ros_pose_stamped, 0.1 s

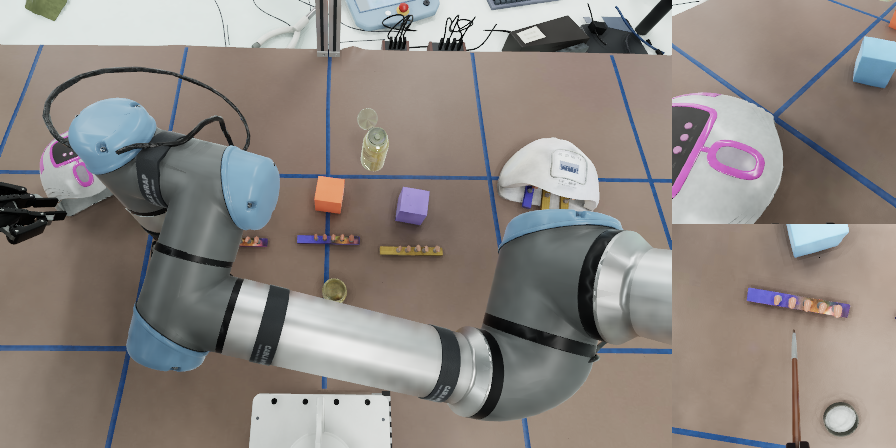R 336 188 190, -18 -3 -98, 17 -99 0, 5. L 459 523 129, 39 -46 -80, -77 -64 0, 35. Camera 187 -15 796, 35 -2 -94, 0 -100 2
right_pose: {position: {x: 0.3362, y: 0.1884, z: 0.1898}, orientation: {x: 0.992, y: 0.085, z: -0.089, w: 0.005}}
right_gripper: {position: 0.0054}
left_pose: {position: {x: 0.4594, y: 0.5233, z: 0.1293}, orientation: {x: 0.858, y: -0.403, z: 0.288, w: 0.135}}
left_gripper: {position: 0.0347}

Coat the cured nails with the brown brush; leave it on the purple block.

right_pose: {position: {x: 0.3047, y: 0.0950, z: 0.2028}, orientation: {x: 0.992, y: 0.083, z: -0.090, w: 0.007}}
right_gripper: {position: 0.0002}
left_pose: {position: {x: 0.4595, y: 0.5231, z: 0.1294}, orientation: {x: 0.858, y: -0.403, z: 0.288, w: 0.135}}
left_gripper: {position: 0.0343}
